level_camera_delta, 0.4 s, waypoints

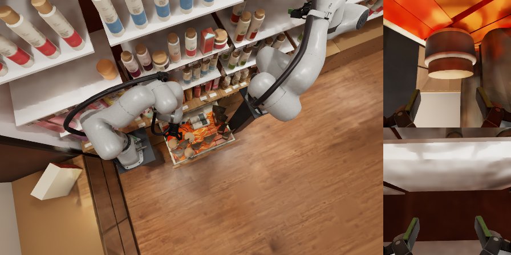R 549 727 838, -33 53 78, -92 1 -39, 91. L -166 1376 229, -17 65 -74, 98 1 -22, 90. Camera 1120, 0 97 25, 100 1 0

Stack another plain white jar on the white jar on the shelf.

R500500500 L504531496499499499501
